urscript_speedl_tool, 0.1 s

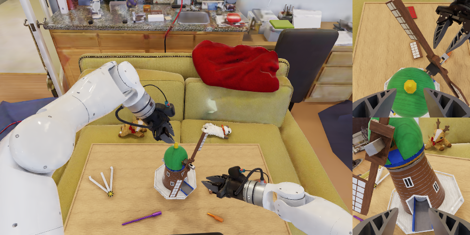R 134 787 492, -79 38 49, 61 36 71, 36. L -7 629 577, 53 85 1, 1 0 -100, 29. Camera 979, 1 68 74, 100 -2 0

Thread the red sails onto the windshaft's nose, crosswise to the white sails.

speedl(in_tool([-0.027, 0.070, -0.014, 0.08, -0.50, -0.44]), a=5) # right
rq_move(147) # right
speedl(in_tool([0.000, 0.000, 0.000, 0.00, 0.00, 0.00]), a=5) # left
rq_move(169) # left
